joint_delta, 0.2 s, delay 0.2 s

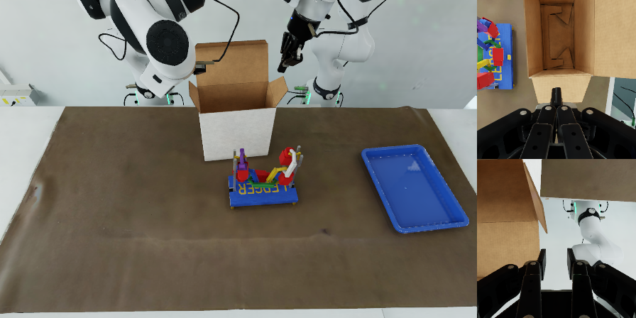R joints -1 19 29 -67 11 43 32, 373 -181 362, -69 -9 -71, 10 -99 3, 30. L joints -24 -27 -12 -117 -18 100 56, 347 109 357, 3 -26 -97, -100 -8 0, 0. Camera 1041 -46 876, -58 3 -82, 2 100 2

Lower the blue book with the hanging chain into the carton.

R511508492517495515540530 L509533511522507504518540
